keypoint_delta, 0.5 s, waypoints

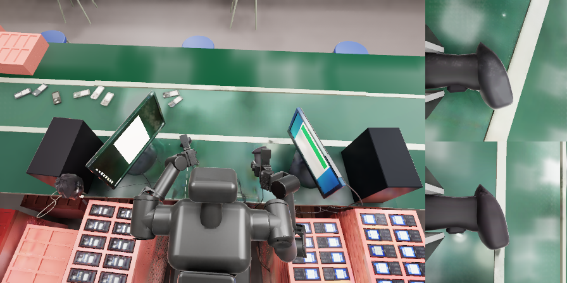R 251 1244 506, -1 75 66, 100 2 0, 45. L -155 1413 645, -15 85 50, 95 -1 31, 45. Camera 1441, 0 89 46, 100 0 0

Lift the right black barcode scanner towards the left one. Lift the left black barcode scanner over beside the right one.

R551428461531481521480480519 L487400459486489508531489530
